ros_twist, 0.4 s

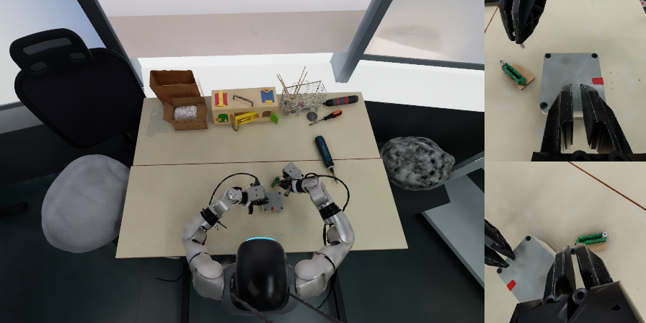R 352 -109 97, 33 59 -73, 87 -49 -1, 6. L 285 -49 83, 4 -84 -54, -100 -6 2, 9. Camera 26 42 1040, 41 0 -91, 0 -100 -1

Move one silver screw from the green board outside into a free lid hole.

right_twist: {linear: {x: -0.172, y: -0.021, z: -0.002}, angular: {x: 0.00, y: 0.00, z: 0.00}}
right_gripper: {position: 0.002}
left_twist: {linear: {x: 0.001, y: -0.003, z: -0.025}, angular: {x: -0.03, y: 0.01, z: -0.01}}
left_gripper: {position: 0.008}
